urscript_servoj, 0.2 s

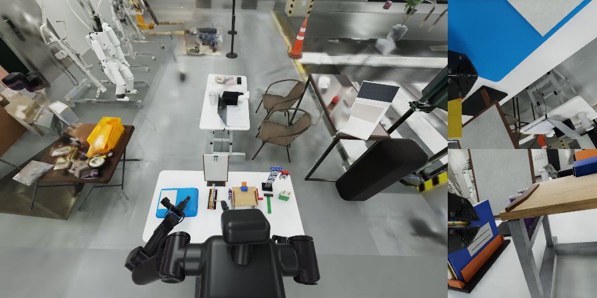R joints -16 -13 76 -83 -143 -48 18, 426 58 132, 87 30 -40, -44 8 -89, 6. L joints 6 43 -21 -83 99 6 0, 466 317 119, 79 -27 -55, 32 -58 75, 0. Camera -81 67 1420, 62 -1 -79, 1 -100 2
servoj([-0.2809, -0.2195, 1.3244, -1.4411, -2.5029, -0.8401, 0.3114]) # right
rq_move(241) # right
servoj([0.1060, 0.7446, -0.3671, -1.4479, 1.7254, 0.0970, 0.0005]) # left
rq_move(255) # left

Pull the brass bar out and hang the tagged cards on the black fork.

servoj([-0.3216, -0.2698, 1.3467, -1.5358, -2.4769, -0.8578, 0.2429]) # right
rq_move(255) # right
servoj([0.0605, 0.7747, -0.3773, -1.4341, 1.6818, 0.1118, 0.0465]) # left
